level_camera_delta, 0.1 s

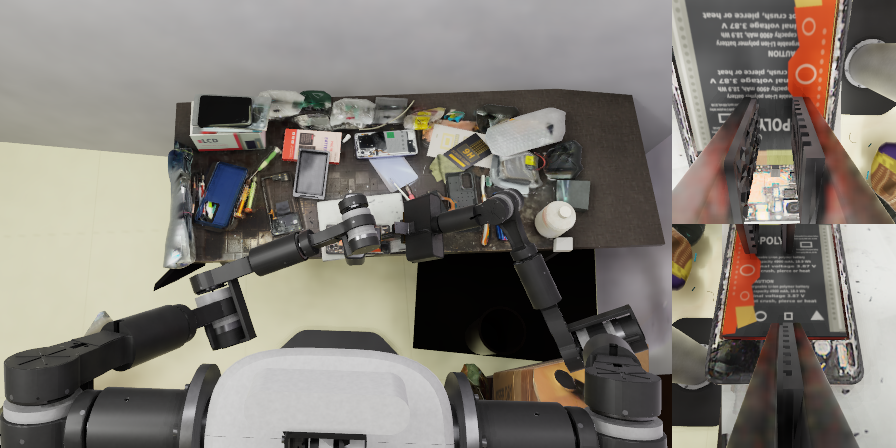R 114 1247 348, -71 71 0, -1 -1 100, 0. L 35 1247 338, 4 100 2, 0 2 -100, 15. Camera 1280, -1 96 29, 100 1 0

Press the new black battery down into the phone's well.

R500500500500500500500 L503500500500500500499
